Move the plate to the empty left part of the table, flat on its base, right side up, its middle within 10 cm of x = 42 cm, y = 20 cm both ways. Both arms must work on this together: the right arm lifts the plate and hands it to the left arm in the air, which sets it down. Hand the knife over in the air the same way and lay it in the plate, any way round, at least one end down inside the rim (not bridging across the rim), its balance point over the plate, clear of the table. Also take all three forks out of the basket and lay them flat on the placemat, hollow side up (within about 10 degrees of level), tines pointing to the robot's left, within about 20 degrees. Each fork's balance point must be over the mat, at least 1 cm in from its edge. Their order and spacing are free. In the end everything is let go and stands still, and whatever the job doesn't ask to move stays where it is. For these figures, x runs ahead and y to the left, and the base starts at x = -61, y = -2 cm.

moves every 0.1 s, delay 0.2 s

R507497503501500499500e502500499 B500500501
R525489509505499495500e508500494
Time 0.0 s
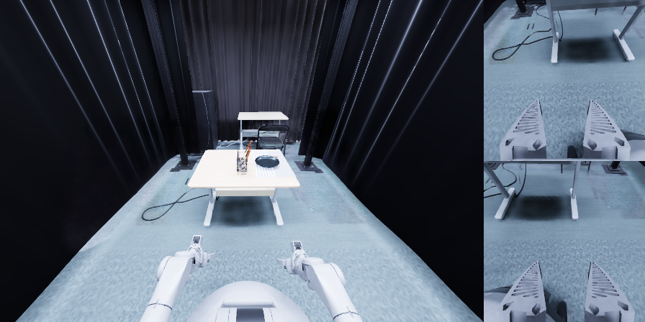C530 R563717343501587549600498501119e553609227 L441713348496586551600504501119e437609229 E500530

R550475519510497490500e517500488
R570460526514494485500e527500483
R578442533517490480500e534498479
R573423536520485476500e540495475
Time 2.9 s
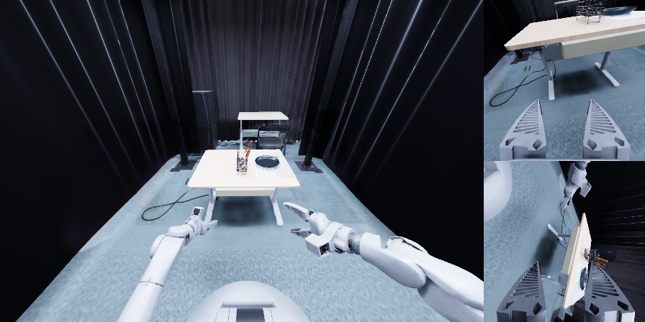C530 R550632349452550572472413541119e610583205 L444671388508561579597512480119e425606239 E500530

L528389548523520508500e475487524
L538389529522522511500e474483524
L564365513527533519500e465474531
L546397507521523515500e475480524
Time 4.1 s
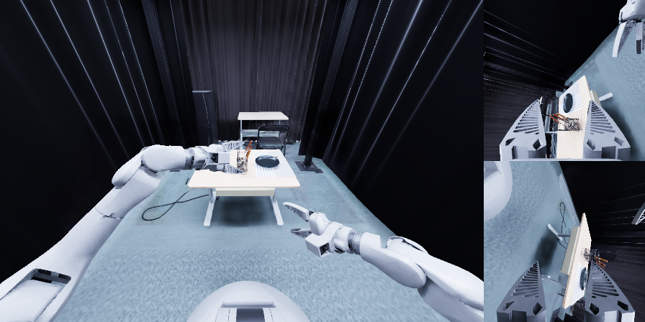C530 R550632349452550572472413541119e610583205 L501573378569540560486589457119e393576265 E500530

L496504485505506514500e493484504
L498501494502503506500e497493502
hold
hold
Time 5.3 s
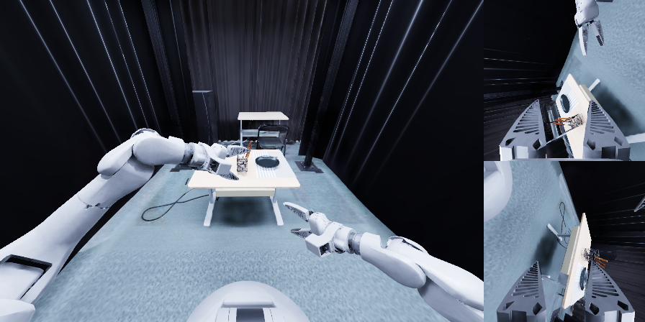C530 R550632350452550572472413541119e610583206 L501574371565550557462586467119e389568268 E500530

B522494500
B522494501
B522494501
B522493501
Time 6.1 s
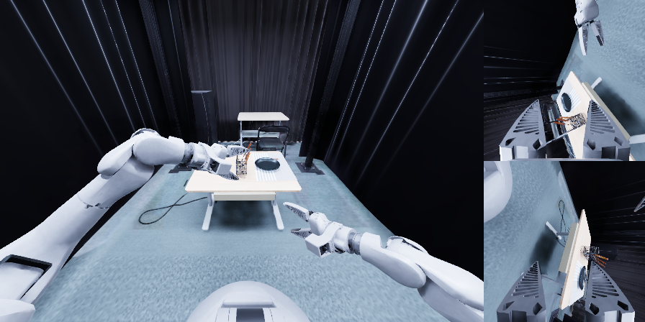C530 R551634351452550572472413541119e610586207 L503577373565550557462586467119e389571270 E500530

B522494501
B522494501
B522493501
B522493501
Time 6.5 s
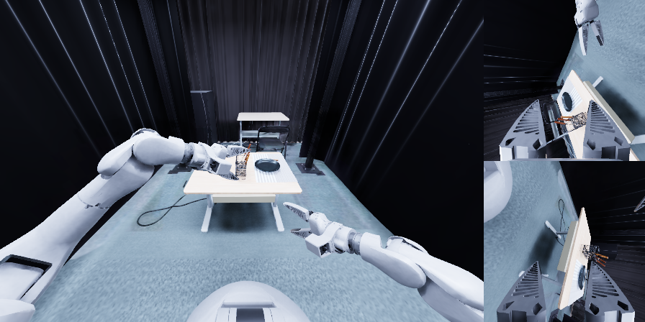C530 R551633353452550572472413541119e612585209 L502576374565550557462586467119e390570270 E500530

B522493500
B522494501
B522494501
B522494500
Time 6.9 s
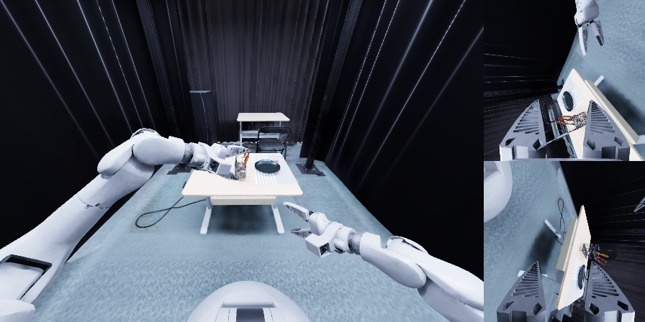C530 R552633354452550572472413541119e611585209 L504575375565550556462586467119e390569273 E500530

B522494501
B522494501
B522494500
B522493500
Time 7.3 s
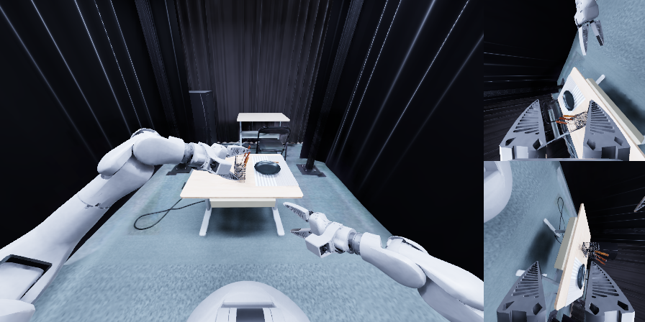C529 R554628351453550573472413541119e612580206 L505571373566550556462586467119e392564271 E500530

B522493501
B522493501
B522494501
B522494501
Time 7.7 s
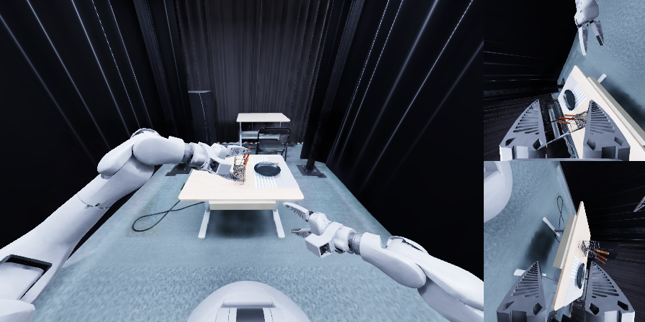C530 R552634351452550572472413541119e612586207 L504577372565550557462586467119e391570269 E500530

B522494501
B522494501
B522494500
B522493500
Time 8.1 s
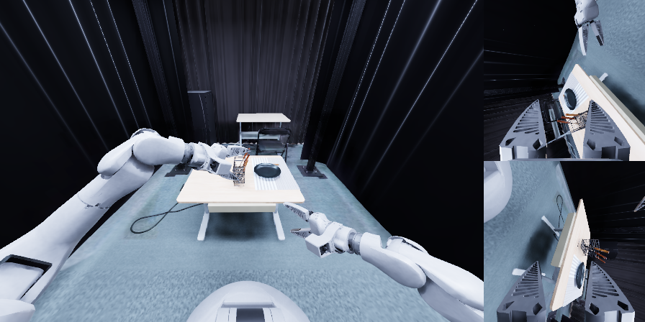C530 R552634352452550572472413541119e611585208 L504576374565550556462586467119e390570272 E500530

B522493501
B522493501
B522494501
B522494501
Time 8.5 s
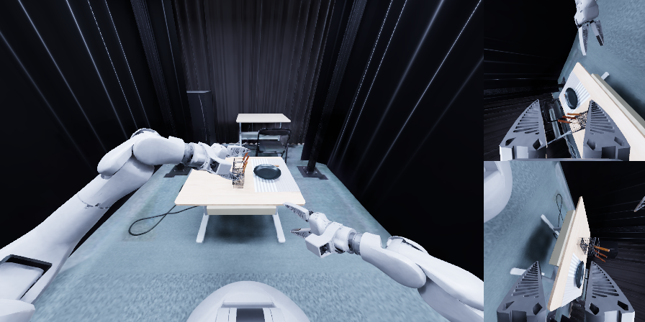C530 R555635349453550573472413541119e614587204 L507578371566550556462586467119e393572269 E500530

B522494500
B522494500
B522494501
B522494501
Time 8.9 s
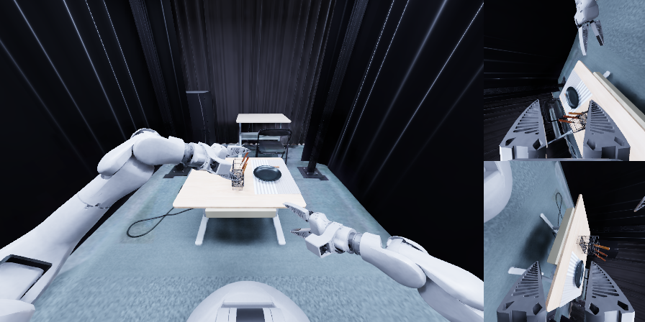C530 R551629354453550572472413541119e610581209 L503572375566550556462586467119e389565273 E500530

B522493501
B522493500
B523493501
B523494501
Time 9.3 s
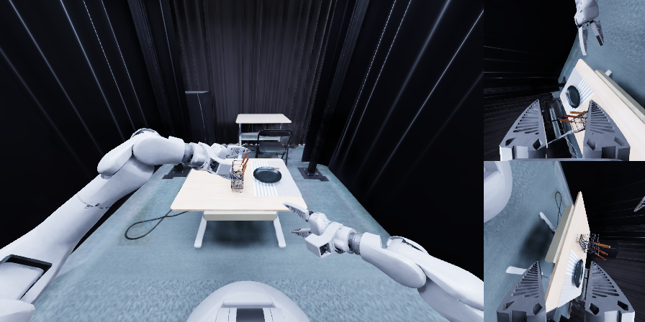C530 R550633357452550572472413541119e609585212 L501576378565550557462586467119e388569276 E500530

B523494501
B522494500
B522494501
B522493501
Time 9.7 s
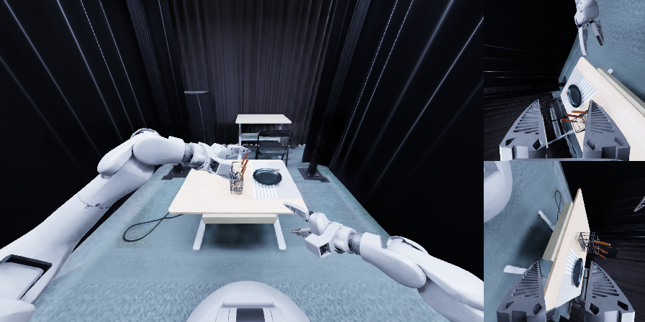C530 R552631354453550573472413541119e611583209 L504574375566550556462586467119e390567273 E500530

B522493500
B522493501
B522494501
B522494501
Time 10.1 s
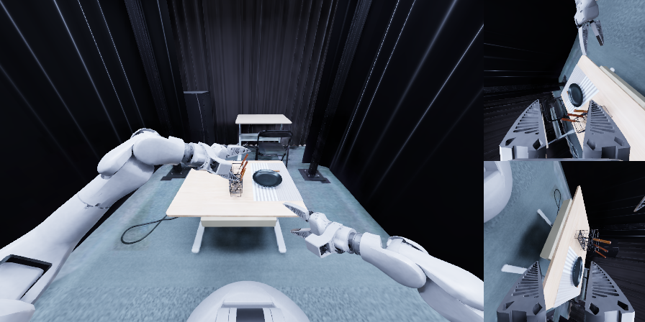C529 R554629354453550573472413542119e612581209 L506572376566550556462586467119e392565274 E500530

B522494500
B522494500
B522494501
B522493501
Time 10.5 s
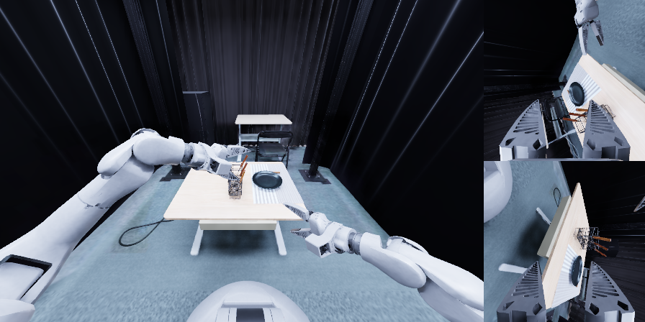C530 R552634352452550572472413541119e611585208 L503576374565550557462586467119e390570271 E500530

B522493501
B522493501
B522494500
B522494500
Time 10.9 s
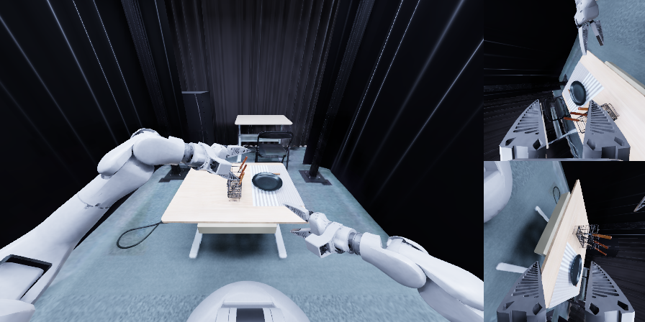C530 R551632351452550572472413541119e611583206 L503574372565550557462586467119e390568269 E500530

B522494501
B522494501
B522494501
B522493501
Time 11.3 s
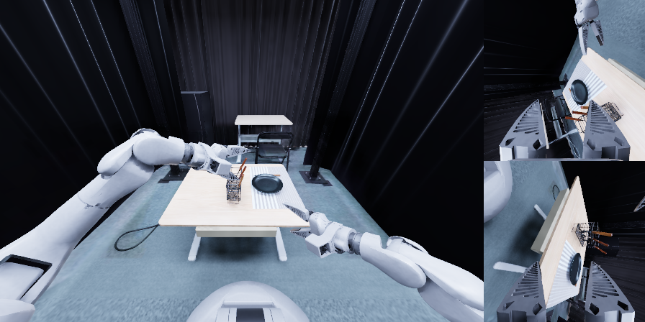C530 R552634351453550573472413541119e611586207 L504577373566550556462586467119e390571271 E500530

B522493501
B522493500
B522494500
B522494501
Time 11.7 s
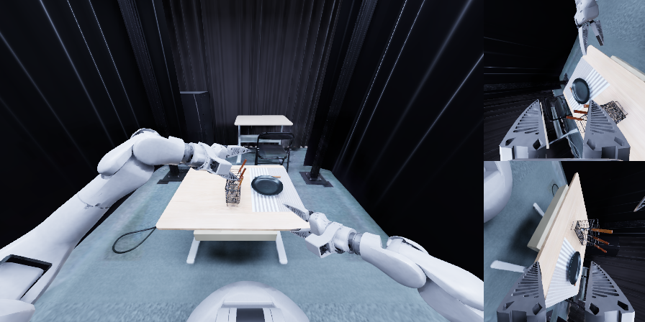C531 R553634351452550572472413541119e612586207 L504577372565550557462586467119e391570269 E500530

B522494501
B522494500
B522493500
B522493501
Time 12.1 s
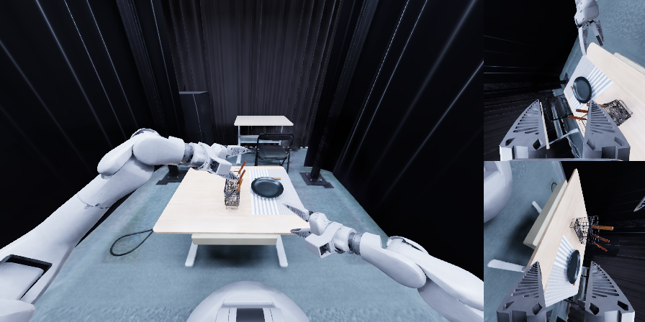C530 R551633353452550572472413541119e611585209 L503576375565550557462586467119e390569272 E500530

B522493501
B522494501
B522494501
B522494501
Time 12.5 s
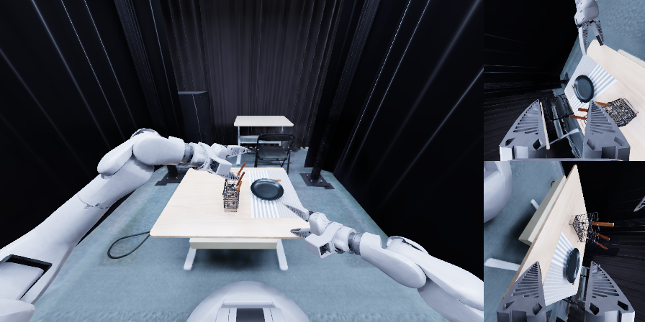C530 R552630350452550572472413541119e611582206 L504573372565550557462586467119e391567269 E500530

B522494500
B522494500
B522493501
B522493501
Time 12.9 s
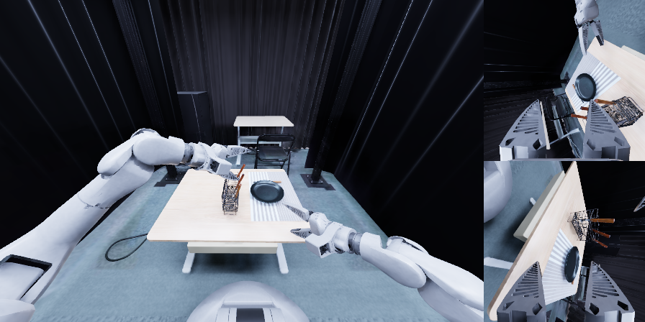C529 R553628353453550573473413542119e610580207 L505571375566550556461586468119e390564274 E500530

B522493501
B523494501
B523494501
B523494500
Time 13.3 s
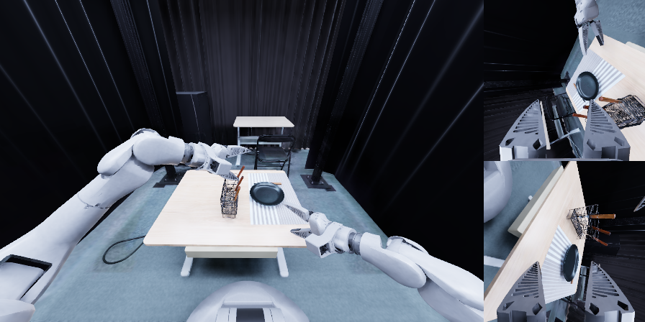C530 R553634356453550573472413541119e612586211 L505577377566550556462586467119e391570275 E500530

B522494500
B522494501
B522493501
B522493501
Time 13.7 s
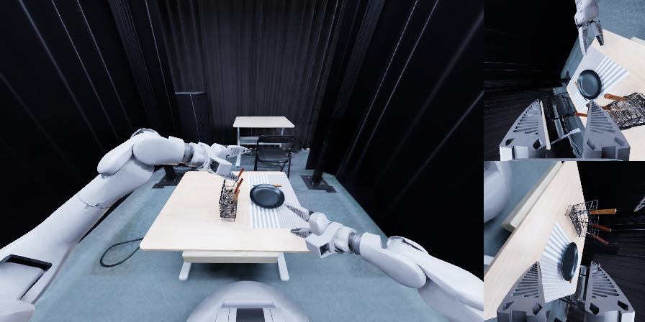C530 R551630353453550573472413541119e609582209 L502573375566550556462586467119e389567273 E500530

B522493500
B522494500
B522494501
B522494501
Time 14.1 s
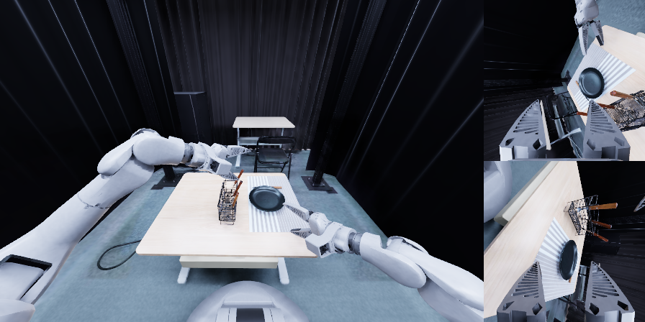C530 R552631351452550572472413541119e611583206 L504574372565550557462586467119e390567270 E500530

B522494501
B522493500
B522493500
B522493501
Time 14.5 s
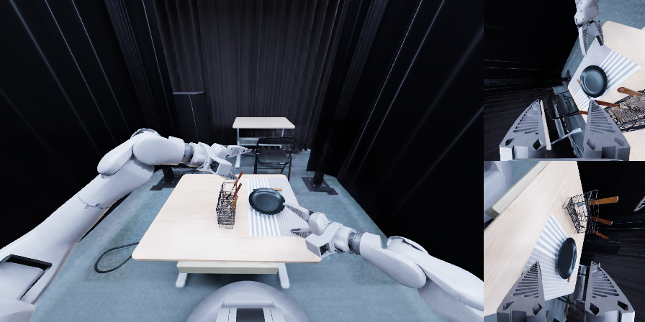C530 R549632351452550572472413541119e609584207 L500575372565550557462586467119e388568269 E500530

B522494501
B522494501
B522494500
B522494500
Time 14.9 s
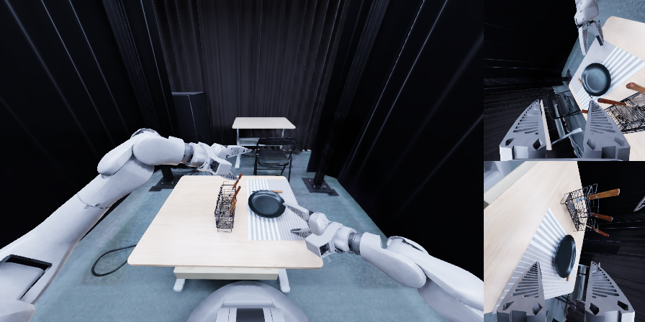C530 R555632352452550572472413541119e614584208 L506575374565550556462586467119e393569272 E500530

B522494501
B517494501
B512495500
B508496500
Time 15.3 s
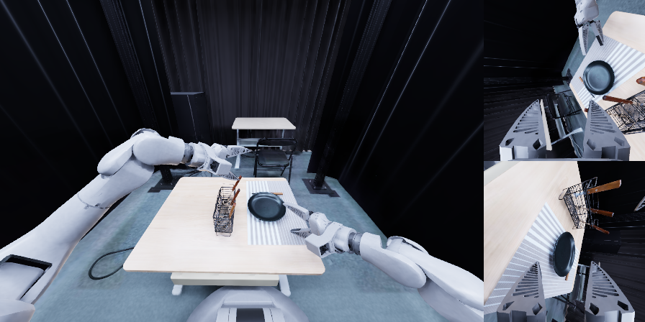C530 R552633352453550573472413541119e610584206 L504575374566550556462586467119e390569272 E500530

B505497500
hold
hold
hold
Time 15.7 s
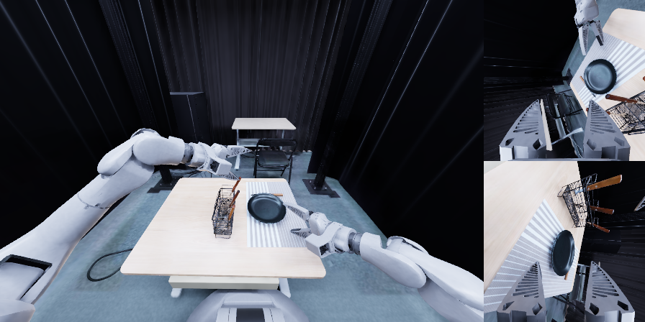C529 R552631355452550572472413541119e611582211 L503573376565550557462586467119e390567273 E500530

hold
R500505502500500500460
R499511504500500500460
R499509504500500500460
R500508506500500500460
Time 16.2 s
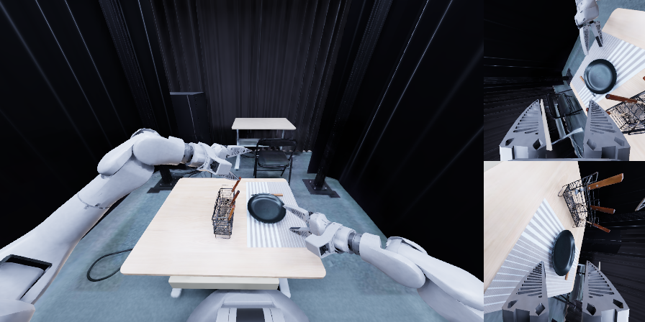C529 R551633355452550572472414541074e611583212 L503573376565550557462586467119e390567273 E500530

R499511506500500500460
R499508505500500500483
R499508505
R499511506
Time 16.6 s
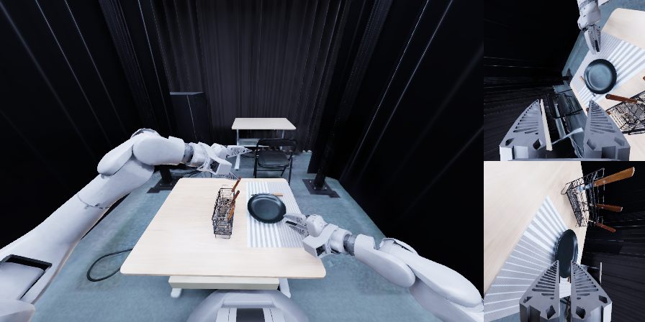C529 R551636357452551572472414542024e611584213 L503573376565550557462586467119e390567273 E500530

R500508505
R499507506
R497511507
R499508506
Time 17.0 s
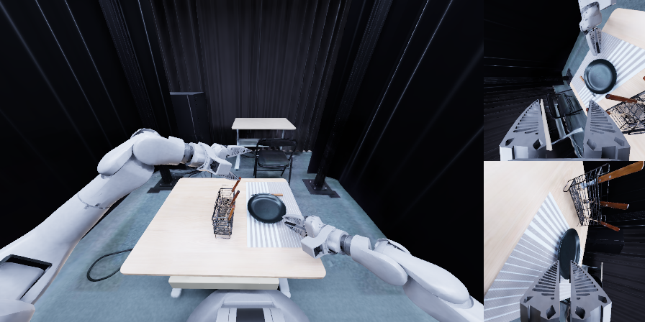C529 R551640358452551572472414542024e611586215 L503573376565550557462586467119e390567273 E500530

R499506508
R496509508
R498506508
R498504509
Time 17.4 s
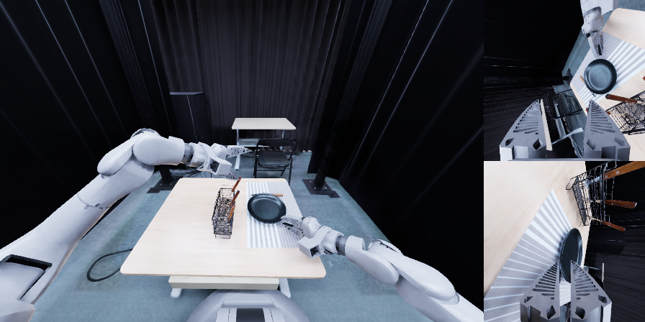C529 R549645360451551571471414542024e610588218 L503573376565550557462586467119e390567273 E500530

R496506510
R497505509
R498503510
R496504509
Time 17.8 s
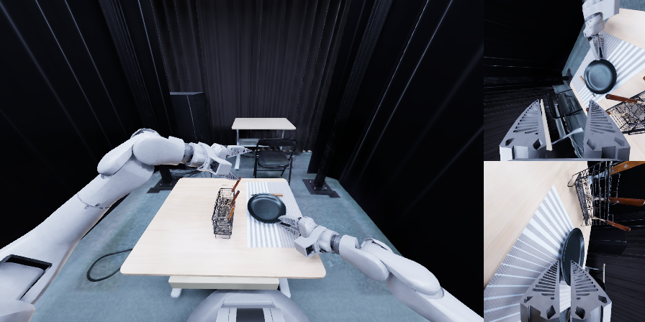C529 R548647363452551571471414542024e609590220 L503573376565550557462586467119e390567273 E500530

R496504509
R498502507
R500501505500501500476
R500501502500501500476
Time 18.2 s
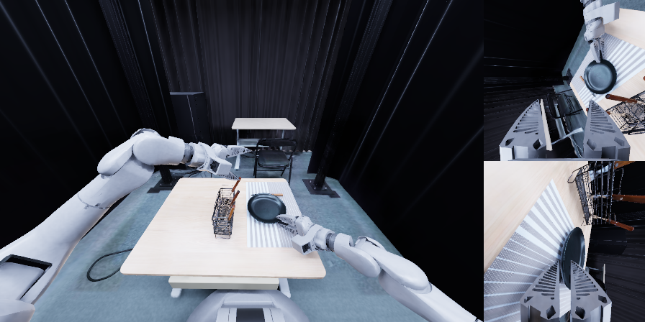C529 R546648366451550572472414541024e608591223 L503573376565550557462586467119e390567273 E500530

R500500501501501500492
R500499501501500500492
R499499501500500501492
R499494501
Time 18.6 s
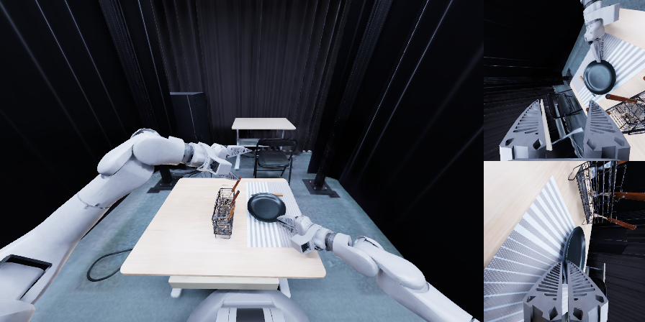C529 R547649366452551572471414542009e607592223 L503573376565550557462586467119e390567273 E500530

R499488501
R500484501
R500484501
R501484501
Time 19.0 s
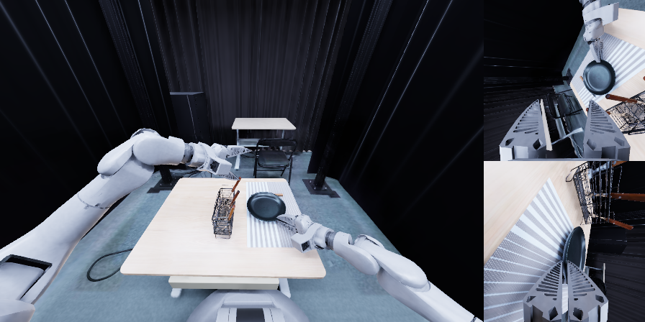C529 R546646366452550572472414542009e608591223 L503573376565550557462586467119e390567273 E500530

R501487501
R501493500
R501498500
R501498501
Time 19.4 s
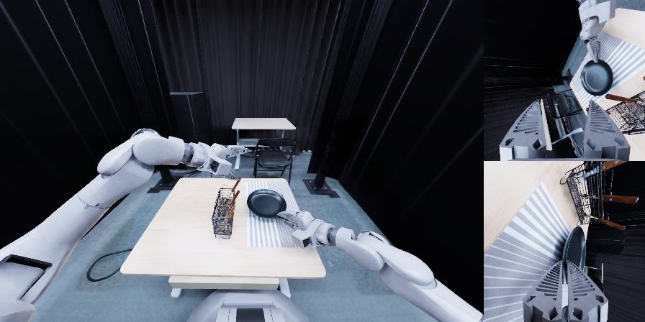C529 R546642366452550572472414542009e609591223 L503573376565550557462586467119e390567273 E500530

R501498501
R501498501
R501498501
R501499501
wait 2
R501487509501501500492e502500505
R501453528504503500492e508499520
R497411546506504501492e516497539
R489381546506503502492e521491555
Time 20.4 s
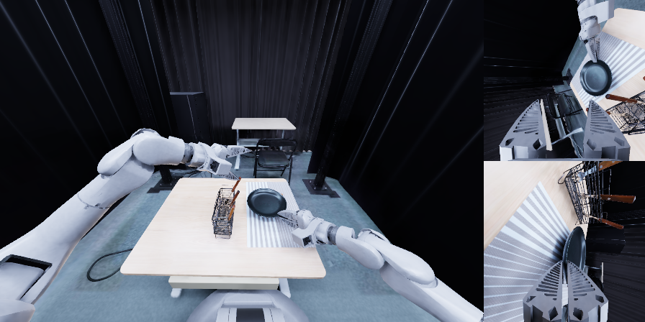C529 R546635370453550573473413542009e611590228 L503573376565550557462586467119e390567273 E500530

R479372529505501501492e524484562
R471384504502499499492e523477560
R469409482499497498492e520473553
R476437474499496496492e516474539
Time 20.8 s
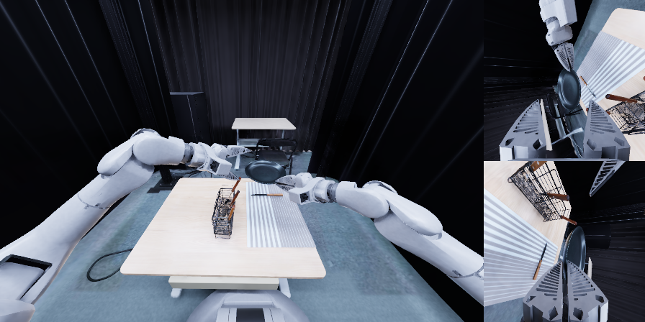C529 R539591379454547575477412541009e618585246 L503573376565550557462586467119e390567273 E500530

R487466480499497496492e510482523
R495485492e504491510
R501494501
R501498502
